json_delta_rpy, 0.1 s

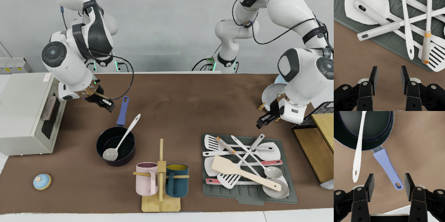R 564 -272 220, -20 13 -97, -54 -84 -1, 49. L 636 384 181, -7 -10 -99, 43 -90 6, 38. Camera 1056 -53 883, -58 4 -82, 3 100 2

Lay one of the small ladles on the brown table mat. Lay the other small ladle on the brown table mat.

{"right": {"position": {"x": 2.9, "y": 16.3, "z": -13.3}, "rotation": {"roll": -0.1, "pitch": 0.3, "yaw": -1.0}}, "left": {"position": {"x": 16.4, "y": 1.2, "z": -18.6}, "rotation": {"roll": -0.2, "pitch": 0.2, "yaw": 1.7}}}
